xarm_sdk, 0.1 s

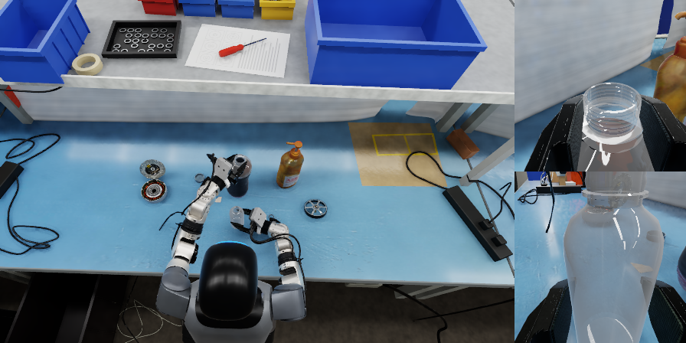R 310 19 62, 33 94 -9, 94 -33 0, 49. L 444 11 236, 83 -56 -3, -56 -82 -7, 38. Camera -93 -47 1066, 51 0 -86, 4 -100 3
right.set_servo_cartesian([309.9, 18.7, 62.2, -179.9, -84.6, 70.7])
right.set_gripper_position(508)
left.set_servo_cartesian([444.0, 10.9, 236.1, -113.3, -85.5, -101.1])
left.set_gripper_position(391)

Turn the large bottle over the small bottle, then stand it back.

right.set_servo_cartesian([309.8, 18.6, 61.9, -178.9, -84.6, 69.7])
right.set_gripper_position(69)
left.set_servo_cartesian([441.5, 3.5, 230.4, -217.5, -89.6, 1.1])
left.set_gripper_position(0)
